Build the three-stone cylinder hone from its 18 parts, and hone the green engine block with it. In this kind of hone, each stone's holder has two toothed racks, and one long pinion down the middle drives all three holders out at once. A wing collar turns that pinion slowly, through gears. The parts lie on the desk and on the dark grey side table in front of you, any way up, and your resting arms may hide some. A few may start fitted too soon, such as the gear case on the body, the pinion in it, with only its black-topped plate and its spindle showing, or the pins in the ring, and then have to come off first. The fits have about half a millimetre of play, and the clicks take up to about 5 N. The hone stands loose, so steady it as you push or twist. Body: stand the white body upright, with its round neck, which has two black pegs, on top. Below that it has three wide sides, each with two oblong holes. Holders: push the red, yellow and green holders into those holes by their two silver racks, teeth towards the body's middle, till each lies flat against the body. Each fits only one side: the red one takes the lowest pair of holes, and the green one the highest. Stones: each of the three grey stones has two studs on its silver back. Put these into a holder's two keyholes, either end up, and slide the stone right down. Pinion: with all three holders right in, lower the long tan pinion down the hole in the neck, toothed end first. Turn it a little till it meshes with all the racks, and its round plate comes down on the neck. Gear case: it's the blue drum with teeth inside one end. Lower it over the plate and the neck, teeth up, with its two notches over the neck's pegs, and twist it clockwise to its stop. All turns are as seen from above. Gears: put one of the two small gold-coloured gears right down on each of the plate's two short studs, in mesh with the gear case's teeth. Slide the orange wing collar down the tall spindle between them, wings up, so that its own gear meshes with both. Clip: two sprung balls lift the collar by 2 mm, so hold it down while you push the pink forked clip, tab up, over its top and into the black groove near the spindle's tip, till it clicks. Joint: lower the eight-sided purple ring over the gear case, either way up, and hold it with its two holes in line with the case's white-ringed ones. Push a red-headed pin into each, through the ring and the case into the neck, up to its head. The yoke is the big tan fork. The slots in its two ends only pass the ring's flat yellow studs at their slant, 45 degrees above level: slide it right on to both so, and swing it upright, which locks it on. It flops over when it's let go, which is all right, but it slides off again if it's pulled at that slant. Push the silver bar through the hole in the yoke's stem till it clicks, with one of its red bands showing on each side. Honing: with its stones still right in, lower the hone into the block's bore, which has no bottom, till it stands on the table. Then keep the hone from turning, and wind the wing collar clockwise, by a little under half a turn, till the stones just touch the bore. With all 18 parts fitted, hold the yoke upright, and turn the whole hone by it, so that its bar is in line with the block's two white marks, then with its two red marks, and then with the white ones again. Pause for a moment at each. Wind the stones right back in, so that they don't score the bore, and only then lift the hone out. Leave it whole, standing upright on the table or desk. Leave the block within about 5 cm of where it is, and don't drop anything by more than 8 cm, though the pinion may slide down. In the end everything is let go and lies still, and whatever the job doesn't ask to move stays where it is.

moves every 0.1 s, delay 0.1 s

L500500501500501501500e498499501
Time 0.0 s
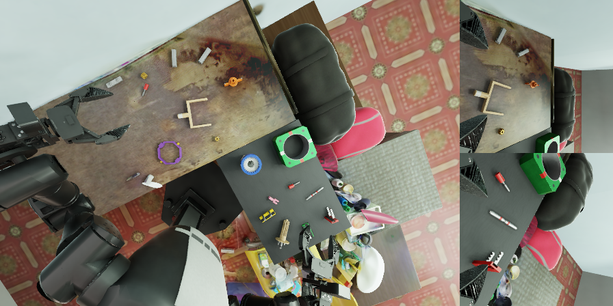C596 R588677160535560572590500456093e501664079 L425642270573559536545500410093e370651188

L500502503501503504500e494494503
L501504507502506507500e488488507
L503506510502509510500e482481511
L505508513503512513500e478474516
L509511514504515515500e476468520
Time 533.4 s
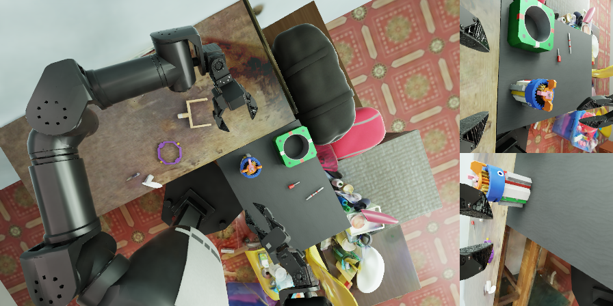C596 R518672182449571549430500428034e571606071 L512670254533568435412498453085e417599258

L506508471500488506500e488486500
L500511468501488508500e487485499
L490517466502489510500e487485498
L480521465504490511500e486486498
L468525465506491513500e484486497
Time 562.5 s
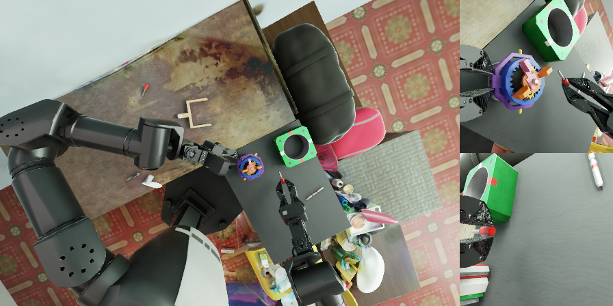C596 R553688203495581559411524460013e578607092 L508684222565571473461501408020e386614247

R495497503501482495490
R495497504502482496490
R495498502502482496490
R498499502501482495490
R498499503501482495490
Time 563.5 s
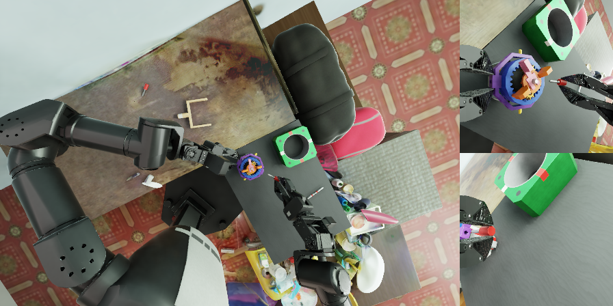C596 R546685206470580552456537418013e579604091 L508684222565571473461501408020e386614247

R500501502500496498490
R499501503
R496501502
R494500503
R496500502
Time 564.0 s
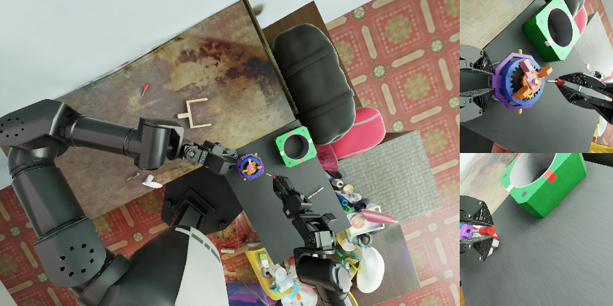C596 R545685207469580551460538416013e579604093 L508684222565571473461501408020e386614247

hold
hold
hold
L500500500498501499490
L500499501498503498490
L499500502
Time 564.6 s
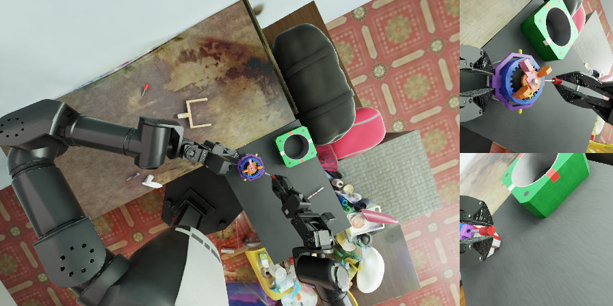C596 R544685208469580551461538416013e579605094 L508684222565570471459500409020e386614247

hold
hold
hold
R498498500499500498490
R496497501498501496490
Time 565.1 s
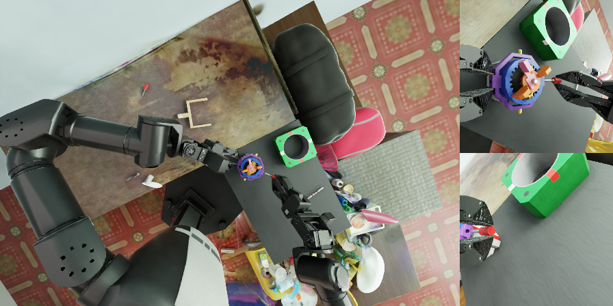C596 R544685208470581551460538416013e579604094 L508684223565570470458500409020e386614247

R493496502
R493497503
R495499503
R495499503
R494498502
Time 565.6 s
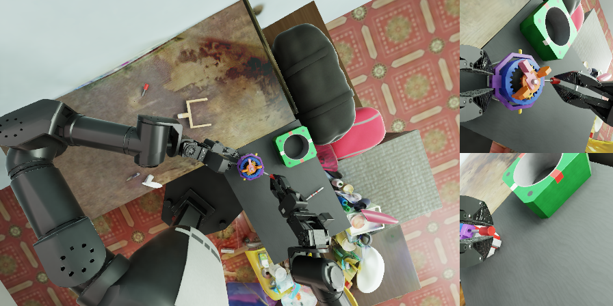C596 R542684208473582550461538416013e580604097 L508684223565570470458500409020e386614247

R493498502
R493498502
R493498502
R494497502
R494497501
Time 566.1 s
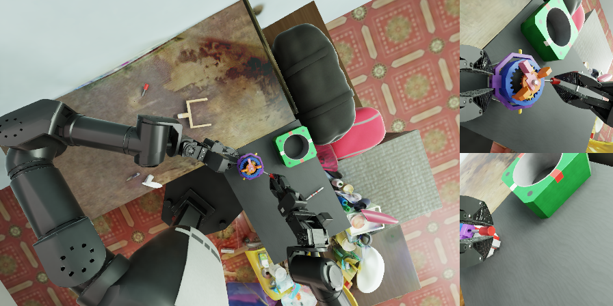C596 R542685209474583550460538416013e580604097 L508684223565570470459500409020e385614247

R494497501
R494497501
R494497501
R494497501
R494497501
R494497501
R494497501
R494497501
R494497501
R497498501
R499499500500500500490
R501499499
R503499498
R504499498
R506499497500499501490
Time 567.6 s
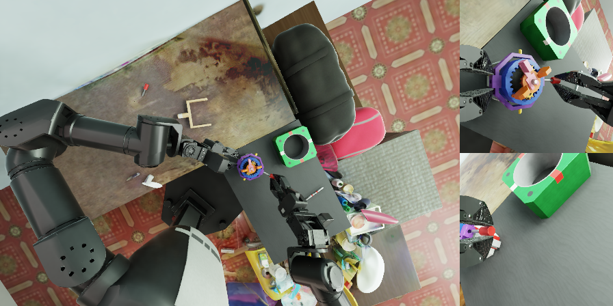C596 R542684208473583550461538416013e580604097 L508684223565570470458500409020e385614247

R507500496
R510502497
R506502498
R505501499
R505501499
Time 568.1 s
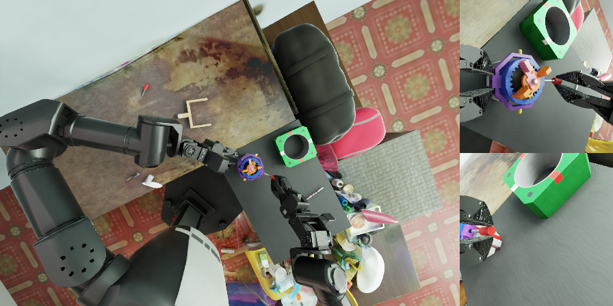C596 R543683208471582550461538416013e580604095 L508684223565569470458500409020e386614247

R505502499
R504502499
R502501499
hold
hold
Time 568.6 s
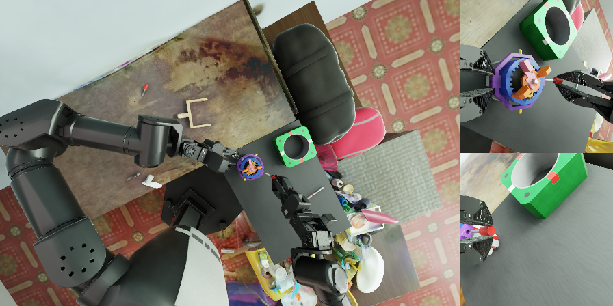C596 R544684207472582549461537416013e580604095 L508684223565570470458500409020e386614247

hold
L499500500500499501490
L499500500500499503490
hold
L502499502
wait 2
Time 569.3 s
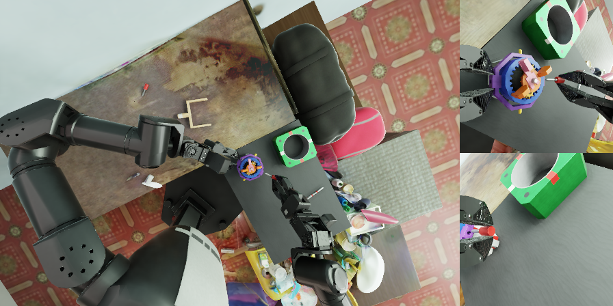C596 R544684207472582549461537416013e580604095 L508684222564571470459498409020e387614247

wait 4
L500500501500500499490
L501500502501501498490
hold
L499501499
L499501499
L499501499
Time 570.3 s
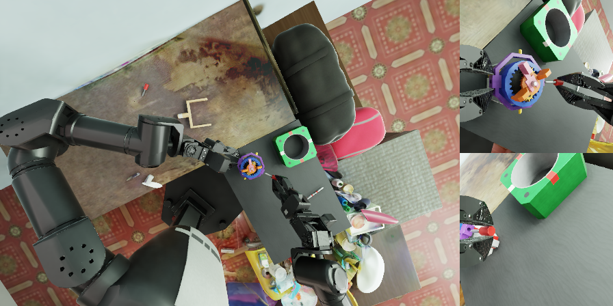C596 R544684207472582549461537416013e580604095 L509684224565570471459500409020e386614247

L499501499
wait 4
L499500499
L499500498
L499500498
hold
hold
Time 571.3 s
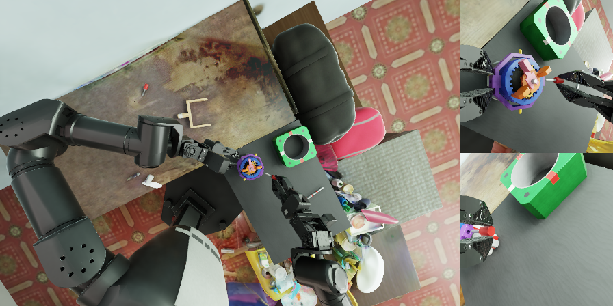C596 R544684207472582549461537416014e580604095 L508684223565570470458500409020e386614247

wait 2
R497500500
R494499501
R491499502
R490499503
R493499502
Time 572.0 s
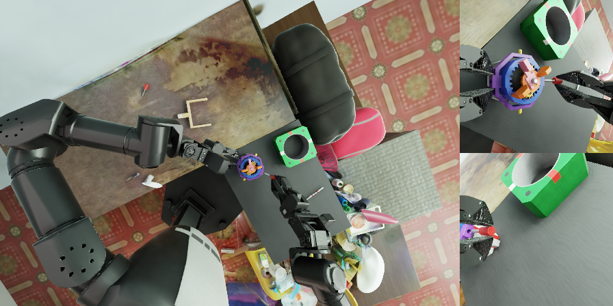C596 R543684208473583549461537416014e580604096 L508684223565570470458500409020e386614247

R493498502
R493499503
R494498503
R493498502
R492498503
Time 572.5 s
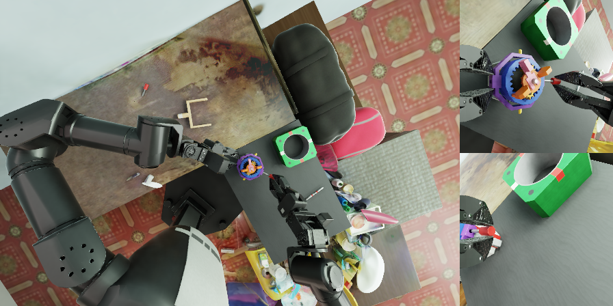C596 R542684208473583549460537416014e580604097 L508684223565570471458500409020e386614247

R493498503
R495498502
R497499501
R498499501
R498499501
R498499500
R498499500
hold
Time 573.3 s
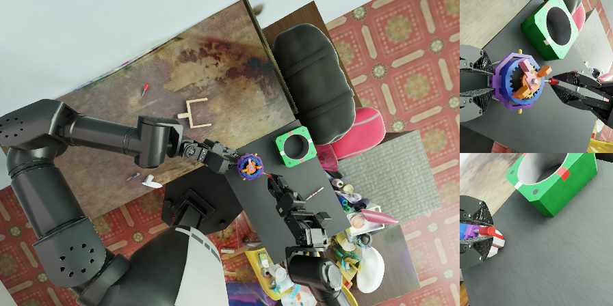C596 R540684209472582549461537416014e580604098 L508684223565570470458500409020e386614247

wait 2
R498500501
R497500502
R495500503
R494500503500500501490
R494500503
R494500503500500501490
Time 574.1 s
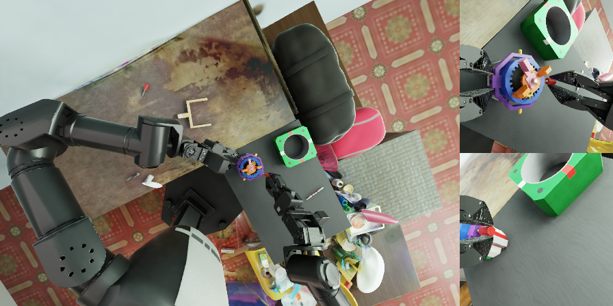C596 R538684210472582549460537416014e580605100 L508684223565570470458500409020e386614247

R494500504
R495500503
R495499503
R495499503
R495499503
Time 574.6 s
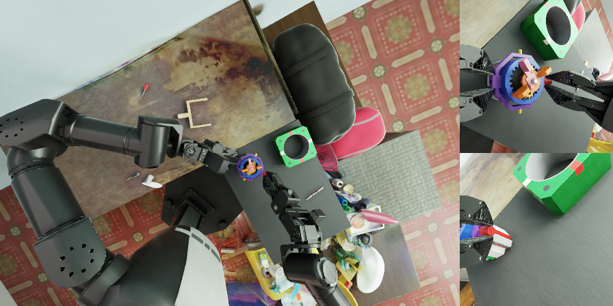C596 R535684211471582549460536416014e580605102 L508684223565570470458500409020e386614247

R494499503
R495499503
R495499502
R495499501
R495499501
R495499502
R495499502
R495499501
R495499501
R495499501
R495499501
R495499501
R495499501
R495499501
R498499501 L500499499499501500514
R500500500500500500490 L500499499499501500511
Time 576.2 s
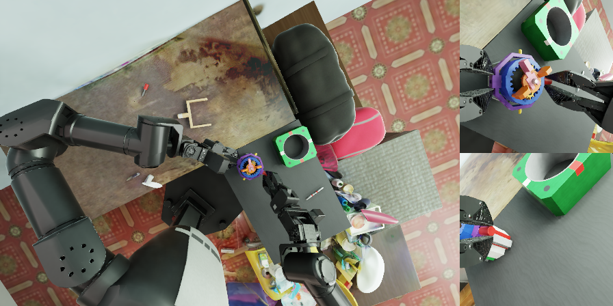C596 R535684212472582549460536416013e580605103 L508684223564571470458500409020e386614247

L499497501500500499508
L496496503
L496497503
L495498505
L494497505
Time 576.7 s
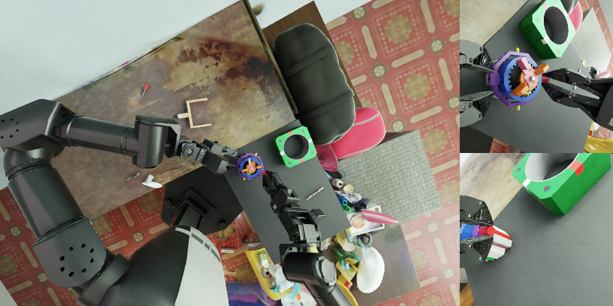C596 R535684212472582549459536416013e580605103 L507682222565569469458500409029e385613247

L494497506
L495497506
L496498505
L496498505
L496499505
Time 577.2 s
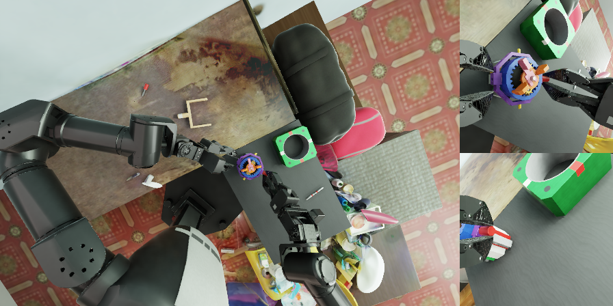C596 R535684212472582549459536416014e580605103 L505681223565570469458500409029e383611246

L496499506
L496498505
L496498505
L497499505
L497499505
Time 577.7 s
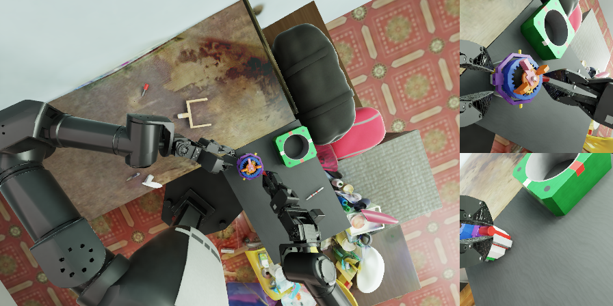C596 R535684212472582549459536416014e580605103 L504680224565570469458500409029e382610246

L497499504
L497499504
L497499505
L497499505
L497499505
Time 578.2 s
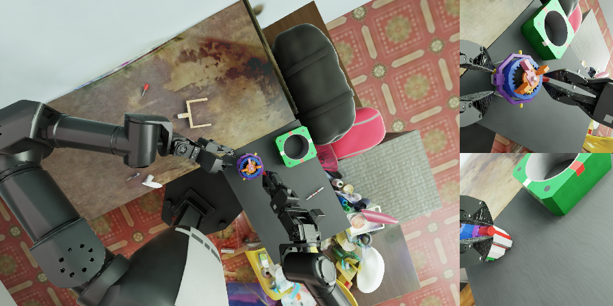C596 R535684212472582549459536416014e580605103 L504679224565570469458500409029e381609246

L497499504
L497499504
L496499504
L496499505
L497500505
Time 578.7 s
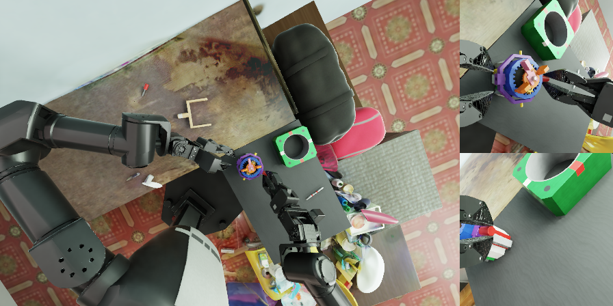C596 R535684212472582549459536416014e580605103 L503678224565570469458500409029e380608245

L498501504
L499501504
L499501504
L499501504
L499501502
hold
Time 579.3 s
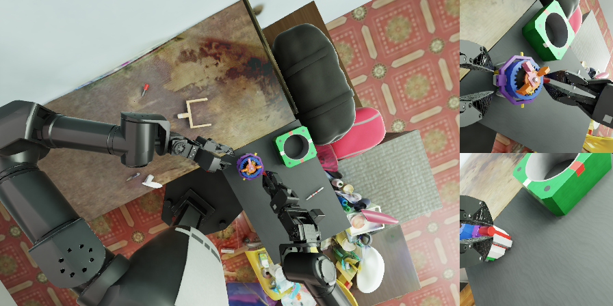C596 R535684212472582549459536416014e580605103 L502678225565570470458500409029e380607245

hold
L499502505e500500500
L498505518503497500500e497498498
L494510536507493499500e492496495
L488514554511490499500e487493492
L478518570514489500500e485489491
